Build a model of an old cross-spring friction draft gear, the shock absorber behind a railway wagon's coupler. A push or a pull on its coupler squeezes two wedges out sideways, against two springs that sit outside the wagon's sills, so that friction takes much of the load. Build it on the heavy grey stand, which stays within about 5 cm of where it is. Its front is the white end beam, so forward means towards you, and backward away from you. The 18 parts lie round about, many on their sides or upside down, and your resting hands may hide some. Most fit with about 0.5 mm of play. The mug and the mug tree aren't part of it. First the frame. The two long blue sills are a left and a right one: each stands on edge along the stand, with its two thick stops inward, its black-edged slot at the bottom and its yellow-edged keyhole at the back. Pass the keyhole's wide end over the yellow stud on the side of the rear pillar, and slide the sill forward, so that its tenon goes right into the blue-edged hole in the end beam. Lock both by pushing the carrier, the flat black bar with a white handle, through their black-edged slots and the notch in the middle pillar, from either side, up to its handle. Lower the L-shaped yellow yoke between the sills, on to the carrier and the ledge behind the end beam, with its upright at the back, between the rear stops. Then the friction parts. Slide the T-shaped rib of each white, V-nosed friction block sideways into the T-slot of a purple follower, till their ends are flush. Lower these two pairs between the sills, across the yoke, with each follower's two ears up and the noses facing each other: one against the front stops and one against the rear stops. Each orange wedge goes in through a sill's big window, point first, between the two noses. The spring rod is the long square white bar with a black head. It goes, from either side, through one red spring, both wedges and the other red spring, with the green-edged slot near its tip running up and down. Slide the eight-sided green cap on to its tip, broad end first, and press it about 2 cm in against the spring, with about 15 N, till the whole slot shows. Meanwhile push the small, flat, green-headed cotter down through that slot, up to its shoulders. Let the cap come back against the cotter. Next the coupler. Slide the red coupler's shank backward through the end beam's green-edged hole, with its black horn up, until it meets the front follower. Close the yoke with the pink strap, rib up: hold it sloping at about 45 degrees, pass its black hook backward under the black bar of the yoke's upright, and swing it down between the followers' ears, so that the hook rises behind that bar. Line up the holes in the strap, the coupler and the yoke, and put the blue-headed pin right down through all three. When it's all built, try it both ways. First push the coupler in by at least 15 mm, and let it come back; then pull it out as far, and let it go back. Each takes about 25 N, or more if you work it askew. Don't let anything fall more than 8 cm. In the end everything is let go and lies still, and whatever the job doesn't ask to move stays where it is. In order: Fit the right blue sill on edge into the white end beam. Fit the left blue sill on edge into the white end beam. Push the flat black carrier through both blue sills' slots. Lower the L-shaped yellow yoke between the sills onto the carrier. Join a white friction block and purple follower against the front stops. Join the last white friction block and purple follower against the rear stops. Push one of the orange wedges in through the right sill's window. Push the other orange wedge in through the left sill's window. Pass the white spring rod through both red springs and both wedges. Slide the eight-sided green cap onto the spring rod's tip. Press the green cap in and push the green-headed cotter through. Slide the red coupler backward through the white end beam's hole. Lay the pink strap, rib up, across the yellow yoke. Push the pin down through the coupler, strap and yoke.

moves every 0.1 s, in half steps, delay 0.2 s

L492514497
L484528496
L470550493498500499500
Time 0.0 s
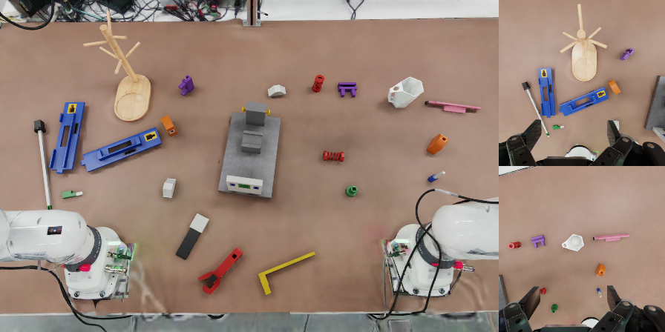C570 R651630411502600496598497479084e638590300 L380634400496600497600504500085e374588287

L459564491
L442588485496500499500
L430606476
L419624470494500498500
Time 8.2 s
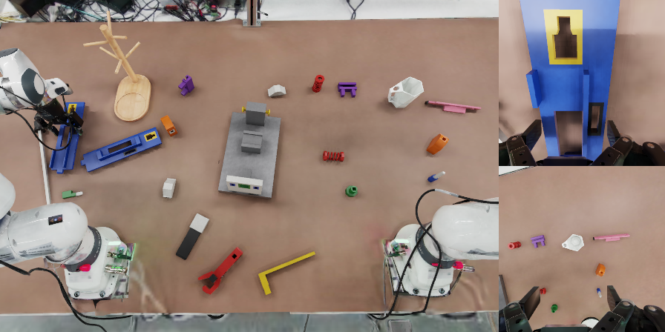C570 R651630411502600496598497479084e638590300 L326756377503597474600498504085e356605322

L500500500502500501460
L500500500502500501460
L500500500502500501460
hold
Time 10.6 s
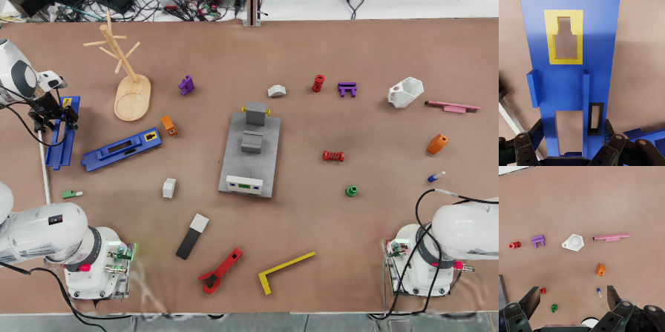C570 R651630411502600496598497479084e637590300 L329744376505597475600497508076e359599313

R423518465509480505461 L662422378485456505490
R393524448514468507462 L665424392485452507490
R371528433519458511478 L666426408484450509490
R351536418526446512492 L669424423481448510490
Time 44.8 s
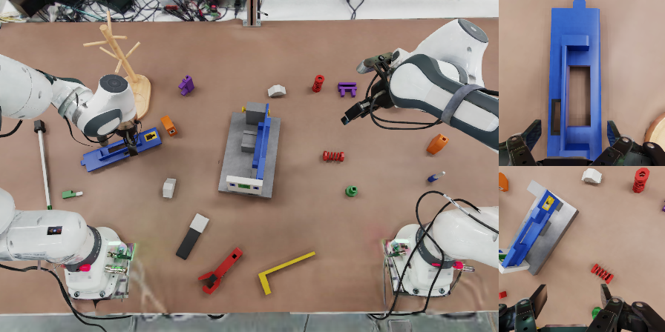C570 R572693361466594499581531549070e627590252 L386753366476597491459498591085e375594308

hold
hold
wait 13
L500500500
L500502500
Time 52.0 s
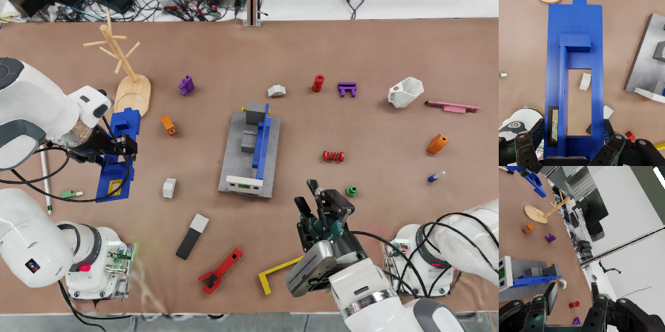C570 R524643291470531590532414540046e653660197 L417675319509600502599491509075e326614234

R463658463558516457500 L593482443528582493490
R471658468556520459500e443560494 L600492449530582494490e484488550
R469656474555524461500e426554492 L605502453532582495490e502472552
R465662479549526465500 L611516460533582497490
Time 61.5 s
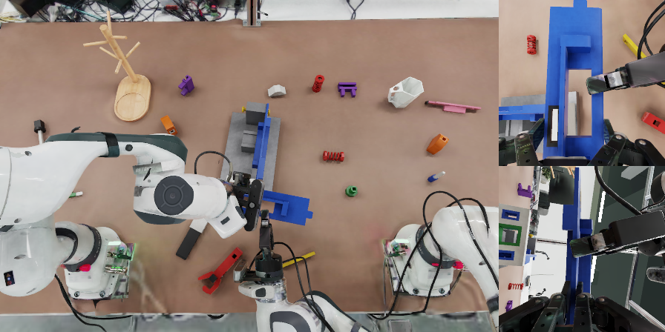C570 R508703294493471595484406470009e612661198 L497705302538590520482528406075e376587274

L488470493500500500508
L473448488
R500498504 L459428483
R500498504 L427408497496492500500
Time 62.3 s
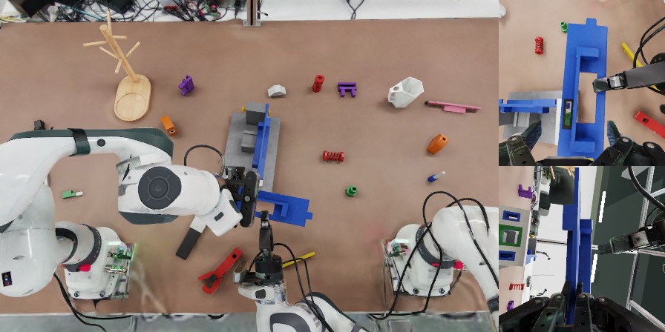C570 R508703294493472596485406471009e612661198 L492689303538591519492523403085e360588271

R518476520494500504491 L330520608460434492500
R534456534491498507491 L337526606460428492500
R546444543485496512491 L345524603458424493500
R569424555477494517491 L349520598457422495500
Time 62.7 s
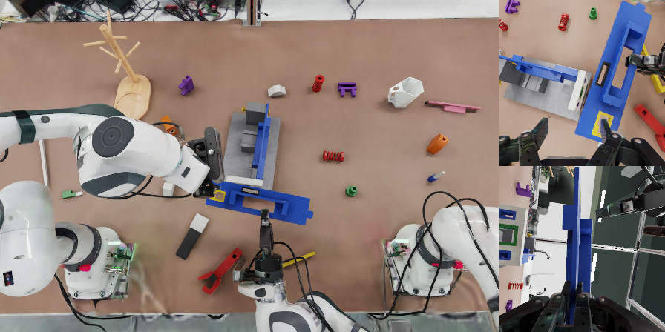C570 R509700295494471596486405471009e613660198 L473688318537592513518507402070e345592270

R588412567470492523491 L354518596457420495500
R605402579462492529491 L356518596458422497500
R616402590456492533491e614322544 L356518596460424498500e500506453
R618408597451492535491e621320559 L370516587466436500500e513500464
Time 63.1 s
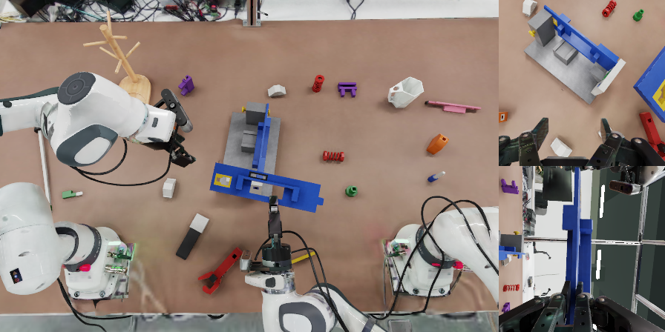C570 R515685302495476597495403476009e621653198 L453690335536593507554485417070e337595265

R617418600448492536491 L385512581471444502500
R609428604445494539491 L409510567478458502500
R598430604447496540491 L429512555482468504500
R583432611448500543491 L447514540487478506500
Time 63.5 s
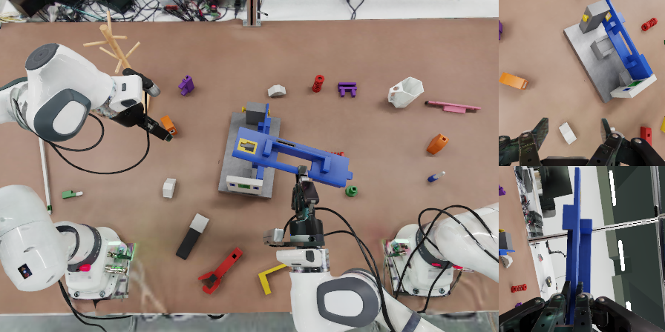C570 R531663315497495600517401495009e639635202 L434692349537593503576471442070e337596260

R569428619450504543491 L456514533489484507500
R544430635453508542491 L470512519491490507500
R525436648453512542491 L479510510493492506500
R482468660450518543491e407374598 L486508503495496507500
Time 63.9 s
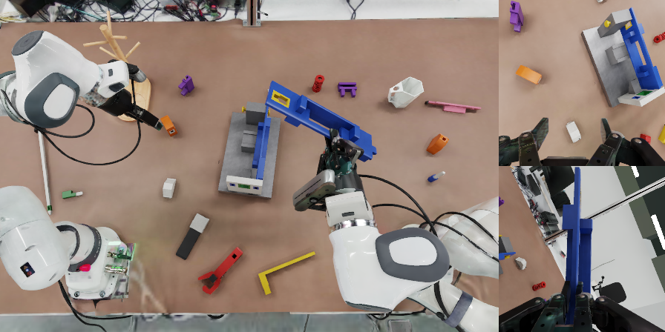C570 R547645333496523597545414523009e652620212 L427692356537593502582468452070e339595261

R444494671446522542491e368356628 L488508498496496505500
R395542659444528543491 L488508498496496505500
R360580649442530543491 L489506496496496505500
R338620615441536544491 L490506498496498505500
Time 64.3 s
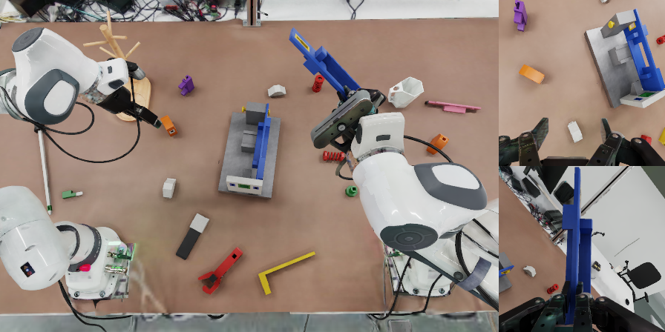C570 R549638350496541591563430534009e647610221 L426693357537593502582468453070e340594262

R329646582441538544491 L492504499
R332658547442540543491 L496502500
R339660522444544541491
R359640506450540537491
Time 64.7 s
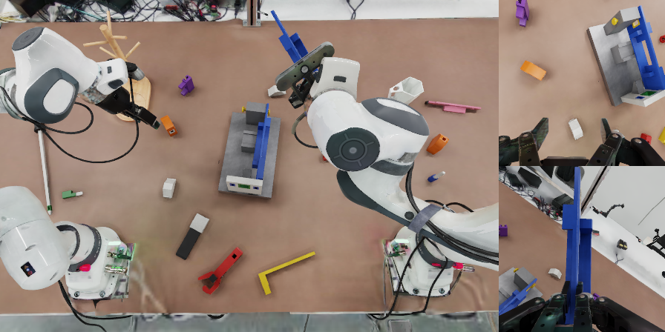C570 R531651367500562578581454537009e626595243 L425693357536593500583468454070e340594262

R376618501457536531491
R402584505467528526491
R418562504472524524491
R404578499467528526491
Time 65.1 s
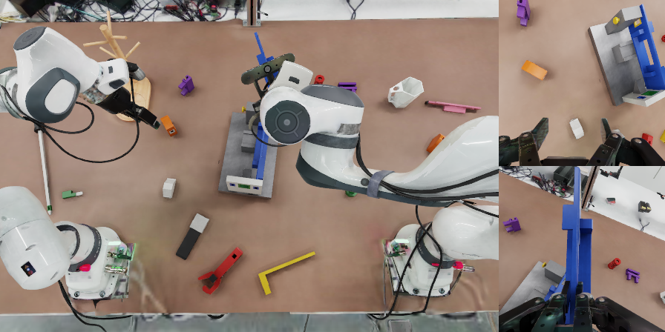C570 R515672367504577564592473528009e616590272 L425694357535594500583469454070e341594262

R388604491464536527491
R372634478461540526491
R360658474457542525491
R363670479461542520491
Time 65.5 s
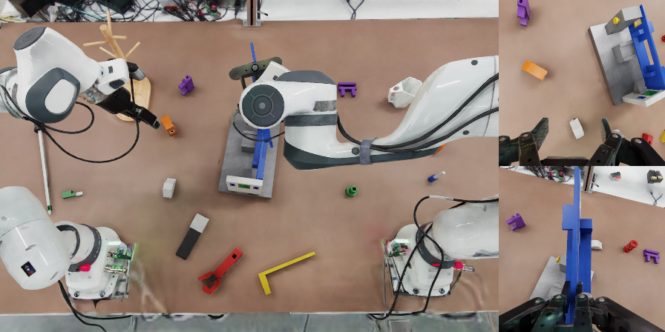C570 R505682366503585552597485518009e614594300 L425694357535594500583469454070e341594262

R368670483464542517491
R385656488472538513491
R403644490477534511491
R443614494485526507491
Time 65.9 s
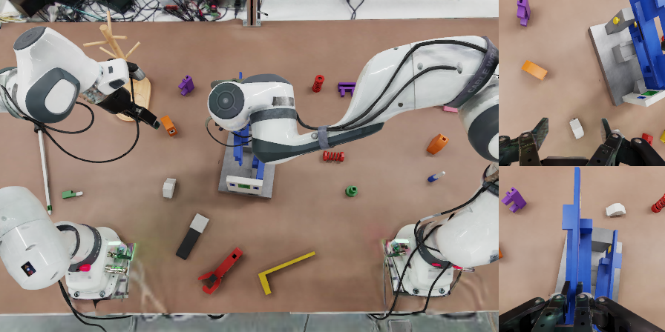C570 R488706361503594534600496502009e601609320 L425694357535594500583469454070e341594262

R475592497492520505491
R497566501496516505491
R506548500500512506491
R503530499502510507491
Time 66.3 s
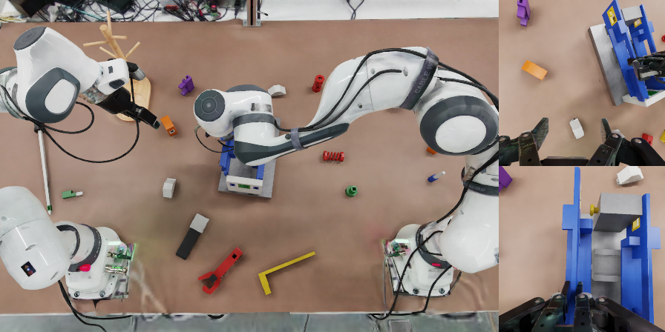C570 R482723360505597525600497493009e591621326 L425694357535594500583469454070e341594262

R500520496502508507491
R496514494502506507491
R495512496502506507491
R495512496502506507491
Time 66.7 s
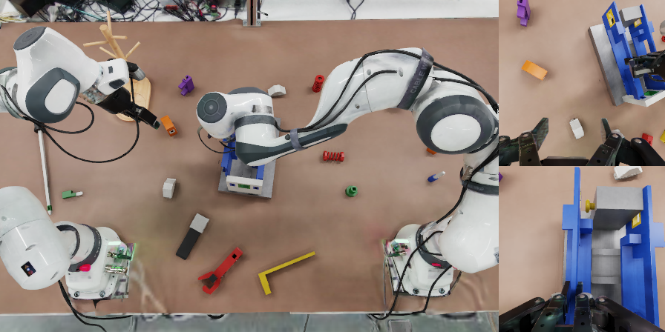C570 R483727360506597525600496491009e591622327 L425694357535594500583469454070e341594262

R497512497502506507491
R498510495500504504491
R498508493
R496504494
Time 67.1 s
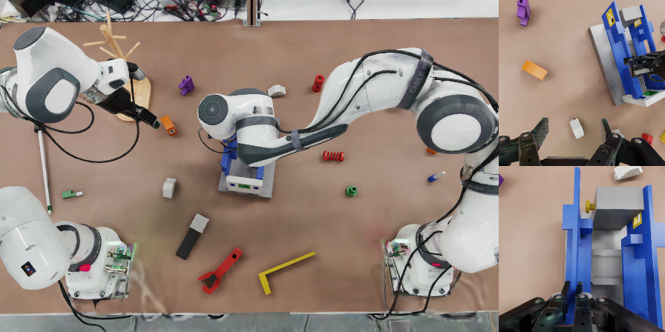C570 R483727361505596526599498490009e591622327 L425694357535594500583469454070e341594262

R495502496
R494502498
R496502499
hold
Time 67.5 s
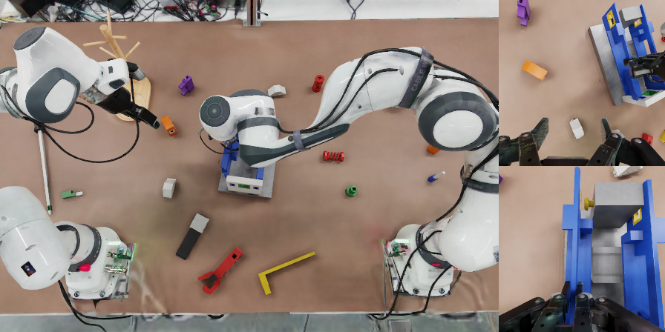C570 R483728360504597526599499489009e592623328 L425694357535594500583469454070e341594262

hold
R497498503
R497498503
R501500503
R508502503502498501491
R513504500
R517506500502494501491
R520506499
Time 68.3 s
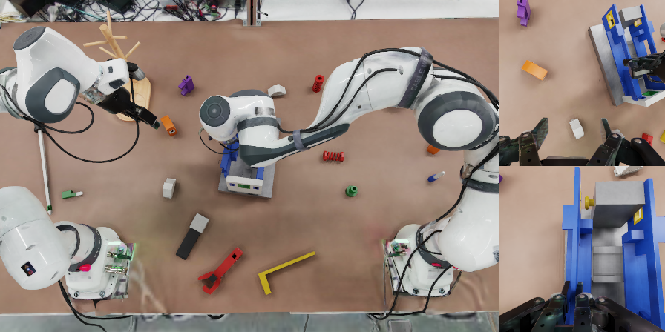C570 R482728360503597526599499489009e592623329 L425694357535594500583469454070e341594262

R522504498
R520500497
R520496497
R518494496
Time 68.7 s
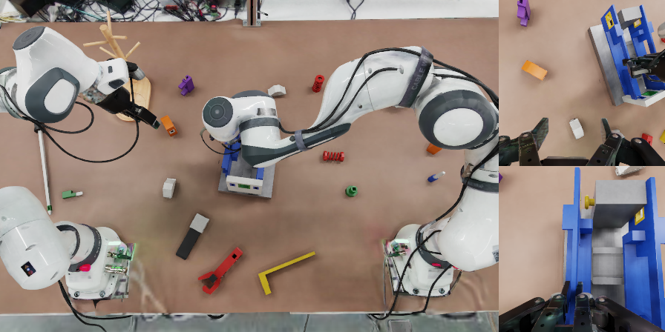C570 R483729360503597526599500490009e593623329 L425693357535594500583469454070e341594262

R516494497
R516494497
R515494499
R515492499
R515492501
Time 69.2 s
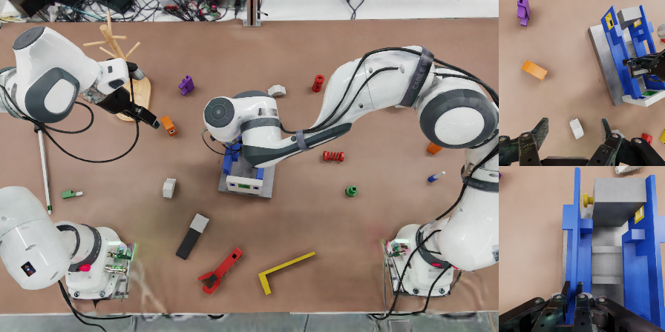C570 R484730360502597525600500490009e593622329 L425693357535594500583469454070e341594262

R510492502
R506494502
R504498501
R502502501
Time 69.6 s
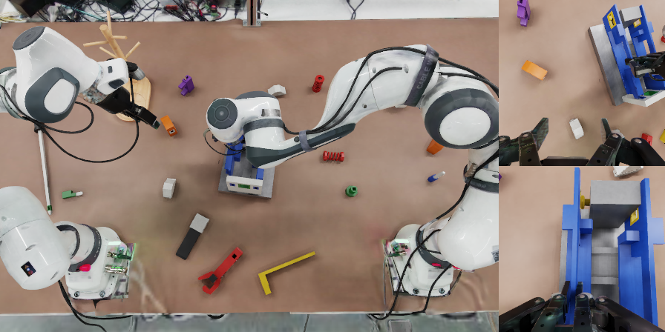C570 R485729360502596527600500491009e595621329 L425693357535594500583469454070e341594262

R504504500
R506502500
R511502500
R513500499
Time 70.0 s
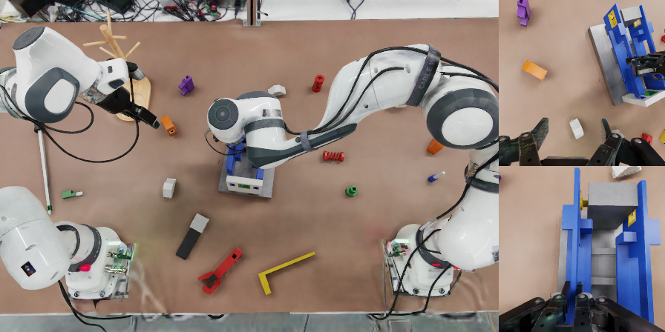C570 R486729360503596527600500491009e595620329 L425693357535594500583469454070e341594262

R516500497
R516500497
R511500498
R507500498
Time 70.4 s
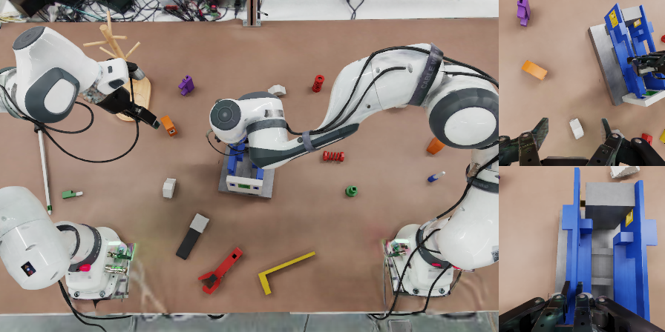C570 R487729359502596527600500492009e596619328 L425693357535594500583469454070e341594262

R504498500
hold
hold
hold
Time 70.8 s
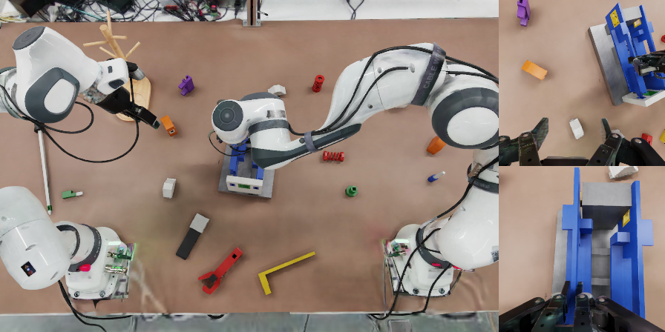C570 R488729359502596527600500492009e597618328 L425693357535594500583469454070e341594262

R500500500
hold
R503500499
R504500500500504500491
R504502500
R503502497
R502502494
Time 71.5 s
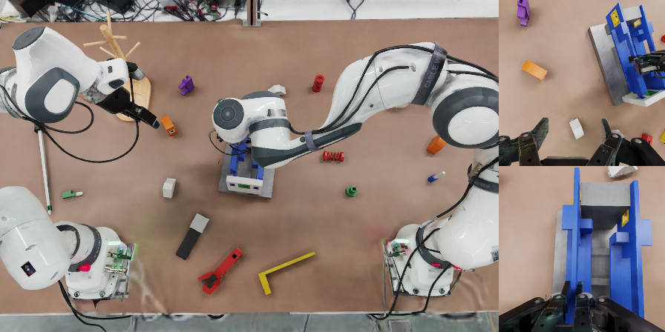C570 R489729360502596527600500491009e597618328 L425693357535594500583469454070e341594262

R502502494
R502502494
R502502494
R502502494
R502502494
R502502494
R502502494
R501502496
hold
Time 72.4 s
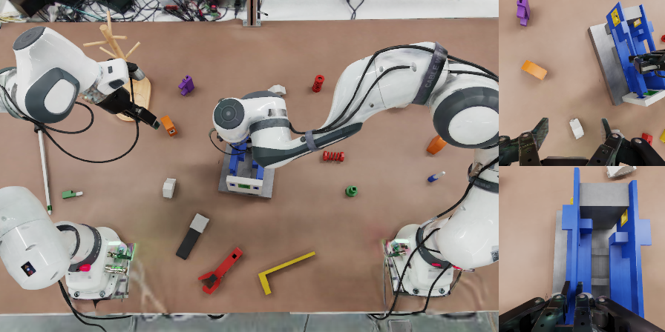C570 R489729359502596527600501490009e597618328 L425693357535594500583469454070e341594262

hold
R503502503
R503500503
R503500503
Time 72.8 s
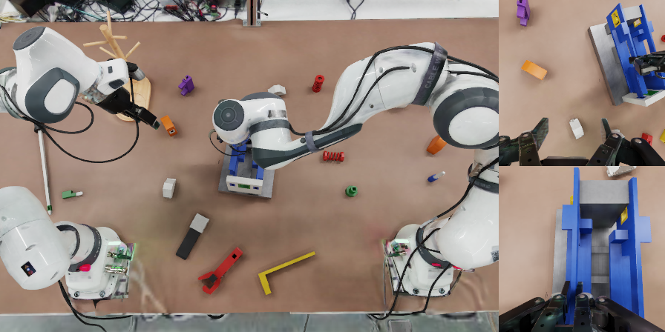C570 R489729359502596527600500490009e597618328 L425693357535594500583469454070e341594262

R503502503
R501502503
hold
R500504500
hold
hold
R500504500
R501502498
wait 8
R501502498
R500502496
R498502493
R499502491
R499502487
R498502482
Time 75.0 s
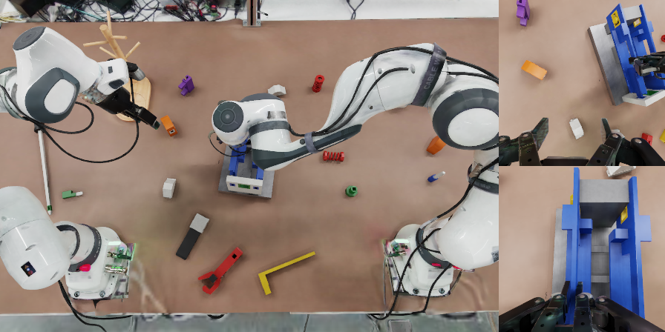C570 R489729358503596527600500490009e597618328 L425693357535594500583469454070e341594262

R498502478
R497502473
R495502468
R495504462
R493504461
R492506457497498501491
R491508450
R491508450
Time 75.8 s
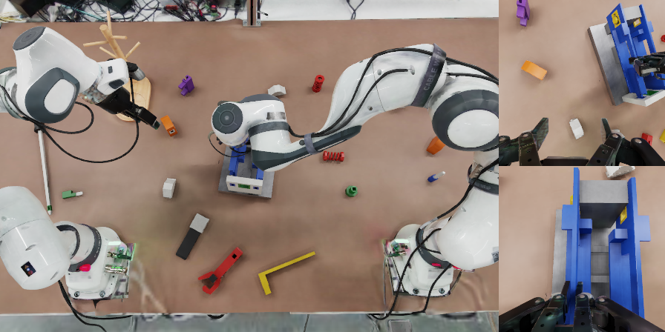C570 R489729358503596528600500490009e596618327 L425693357535594500583469454070e341594262

R489508443493498502491
R487510438493498502491
R487510438493498502491
R487512431491496501491
R485512426490496503491
R483514424490496503491
R500500500500500500491
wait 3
R499498504497500501491
R497494508
R497494508
R497496508496500500491
R497496508
R497496508
R497496508
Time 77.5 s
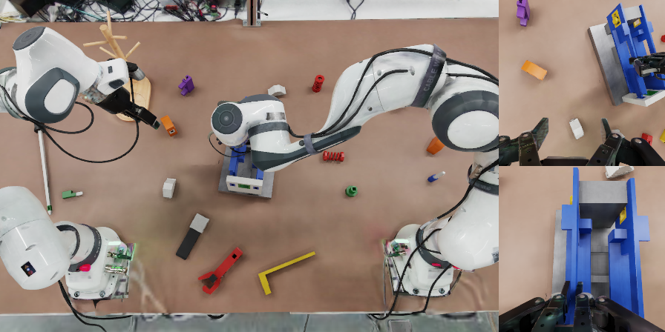C570 R489729358503596528599500489009e596617327 L425693357535594500583469454070e341594262

R498496506
R498496506
R498498506
R498498506
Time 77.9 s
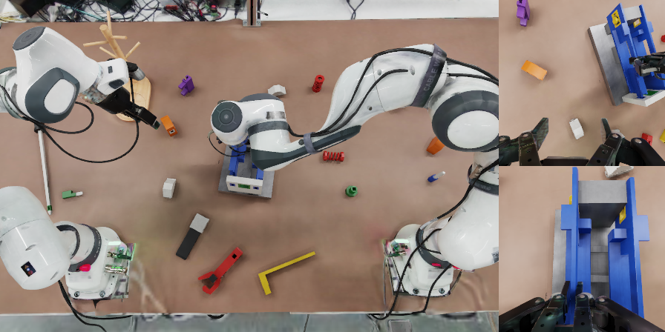C570 R489729358503596527599500489009e596617327 L425693357535594500583469454070e341594262

R499498504
hold
hold
hold
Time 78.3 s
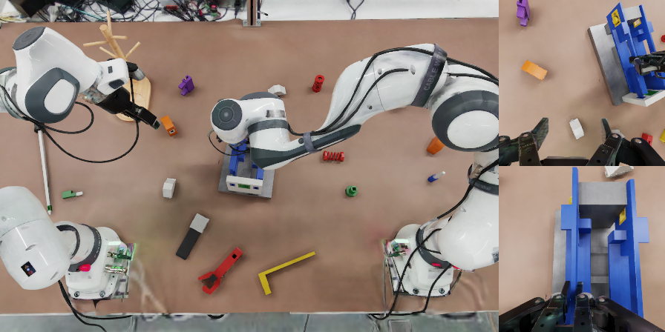C570 R489728359503596527599499489009e596617327 L425693357535594500583469454070e341594262

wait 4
R497502497498500499491
R498502495
R498502493
R496502492
R497502490
R497502490
R497502490
R497502490
R497502490
R497502490
R497502490
R498502493
R498502495
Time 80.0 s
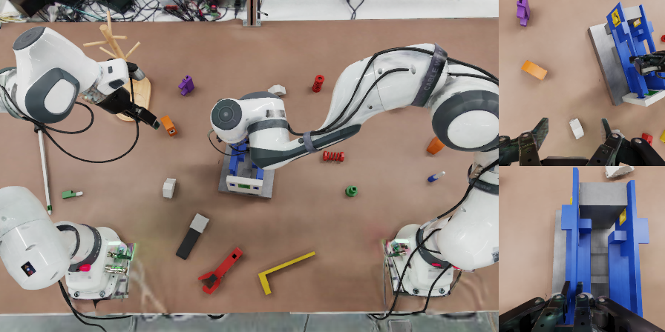C570 R489728359504596527599499490009e596618327 L425693357535594500583469454070e341594262

hold
R498502495
R498502495
R496502492
R498502489
R497502484
R497502480
R496502477
R495502473
R493502472
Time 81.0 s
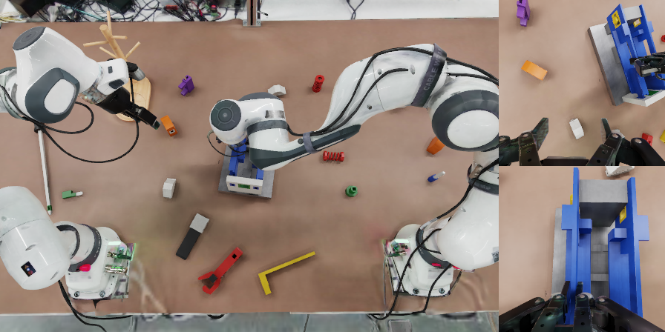C570 R489728358504596526600499490009e596618327 L425693357535594500583469454070e341594262

R494502470
R496500477
R495502479501504503491
R494502476
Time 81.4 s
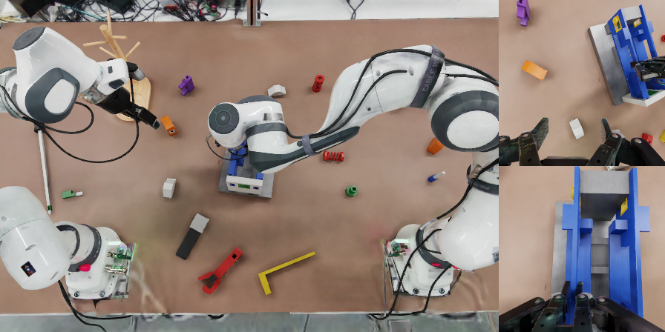C570 R488729355504597525600498491009e595618327 L425693357535594500583469454070e341594262

R494502475
R492504469499504504491
R490504462
R490506462
R489506455496504505491
R486508450496502505491
R486508450496502505491
R485508443494502504491
R484510439494502504491
R483510436494502504491
R482510432494502504491
R500500500500500500491
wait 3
R499500502500500500528
R500498504502500501528
R499494502502500501528
R499490504504500501517
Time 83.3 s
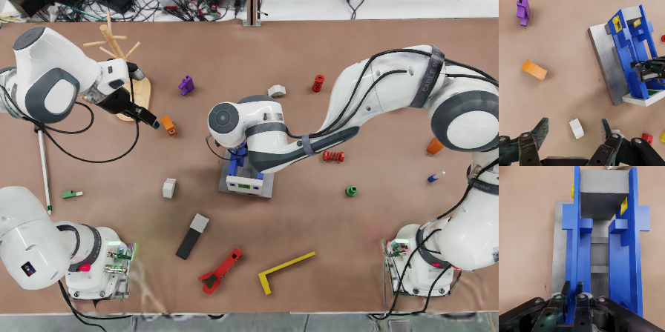C570 R488729354505597524600497491020e595618327 L425693357535594500583469454070e341594262

R496474500504498501506
R495458496 L502498501
R495432490504496500500
R499412485504494500500 L504498501
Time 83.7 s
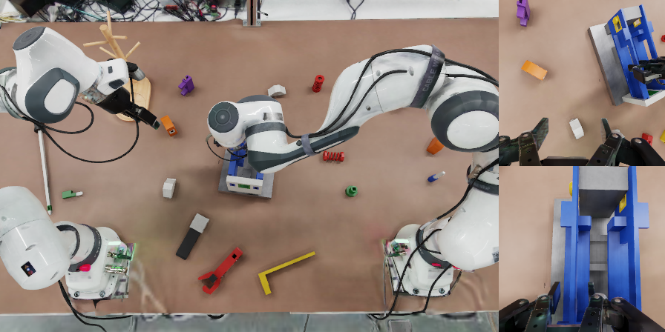C570 R488728353505597523600497491037e596617326 L425693357535594500583469454070e341594262

R516398463501472496500 L504498501
R531390445496450494500
R553402430493432491540
R572420426493422491540
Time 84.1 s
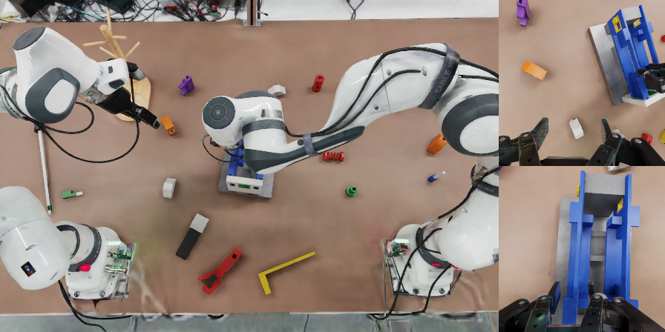C570 R487717348505598521600496498037e598613323 L425693357535594500583469454070e341594262

R578442426495418492540
R574456427495416492534
R557470427495414496522
R538476426494414498510
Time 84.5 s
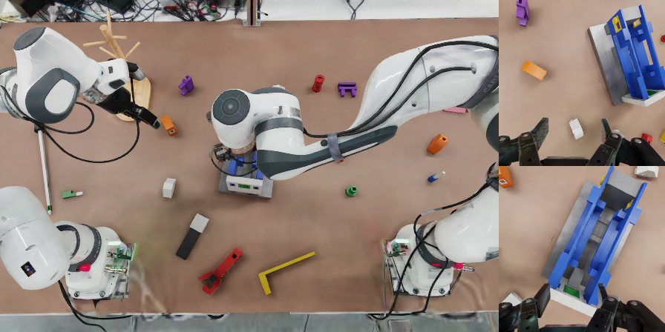C570 R494704334503599513592493538068e607604318 L425693357535594500583469454070e341594262

R514484428495414502500
R496490428494414504500
R477496430493414506500
R460502428491414507500
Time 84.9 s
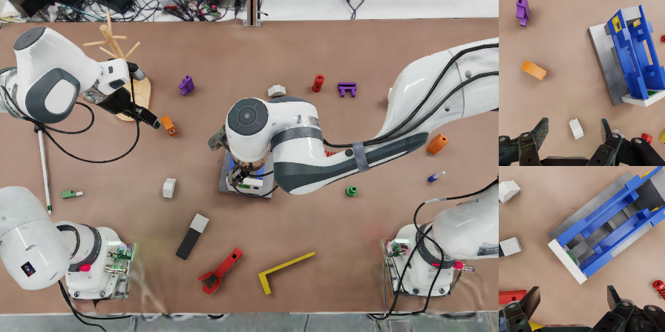C570 R500698319502600507561494579084e614600315 L425693357535594500583469454070e341594262

R445510431486414508500
R433518433486412510500
R417526442485412512500
R407536457486412514500
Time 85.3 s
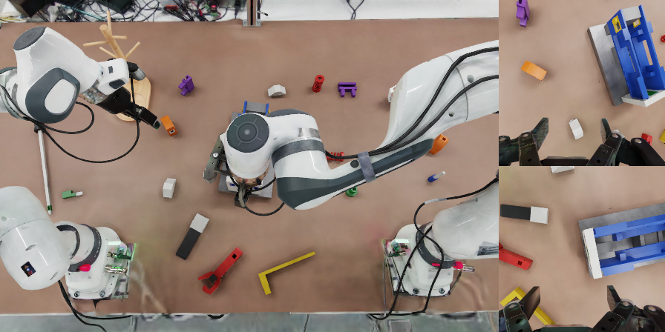C570 R497697309500600503526497597084e613601316 L425693357535594500583469454070e341594262

R399550474488414515500
R395560483488414515500
R391570496490414516500
R388576504489414517500
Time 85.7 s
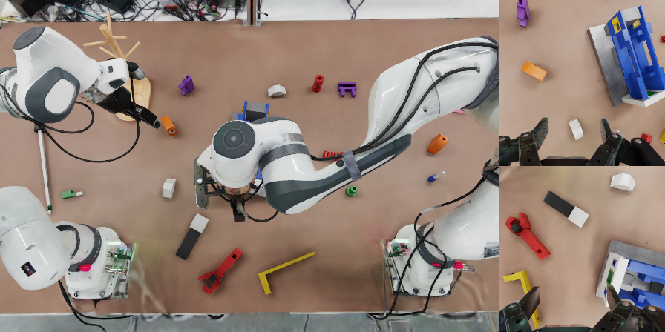C570 R487700301496600495480504598084e606608323 L425693357535594501583469454070e341594262

R385584511491414520500
R383590517492414521500
R388594516495424519500
R390596515497432520500
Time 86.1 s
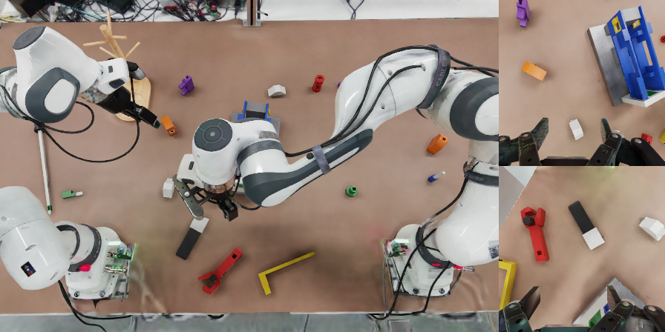C570 R474710300493599486438507578084e596622330 L425693357535594501583469454070e341594262

R410590507498450516500
R428584504501464513500
R448570502505480510500
R463558503506490507500
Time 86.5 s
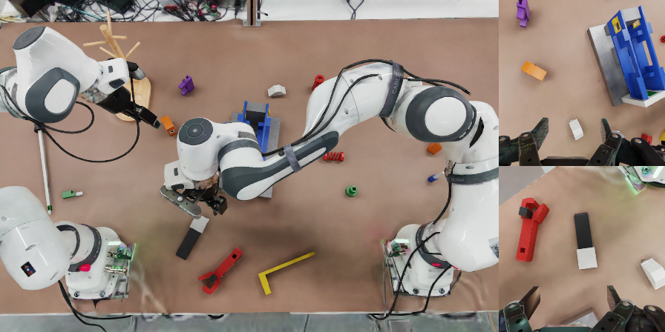C570 R462722301492597478415505552084e586636332 L425693357535594501583469454070e341594262

R471538504508496507500
R474524507508498507500
R475514510510500508500
R477512511510500508500
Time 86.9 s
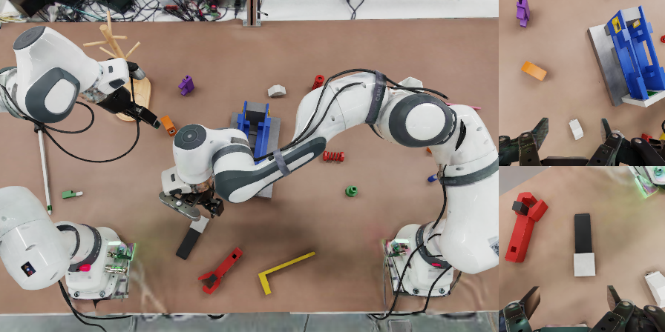C570 R460729300493597476412505547084e582642332 L425693357535594501583469454070e341594262

R477512511508500507500
R479514511508500507500
R480512508506500507500
R486510503504502506500
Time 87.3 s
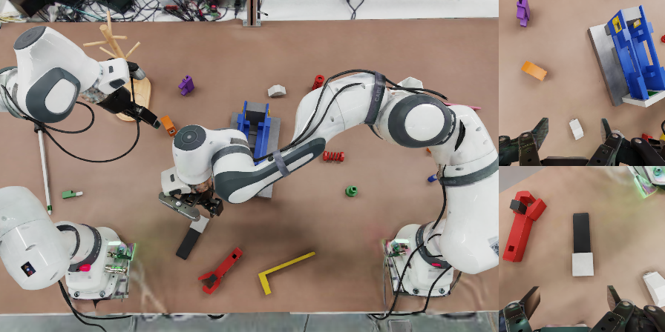C570 R459729300492597477411504546084e582642332 L425693357535594500583469454070e341594262

R491506501
hold
hold
hold
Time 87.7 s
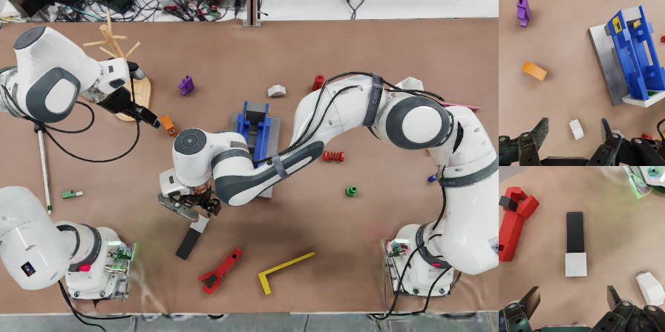C570 R457731301489597480411500546084e581642331 L425693357535594501583469454070e341594262

hold
R506520496501498498500
R507542492501494498500
R506570485501494498500
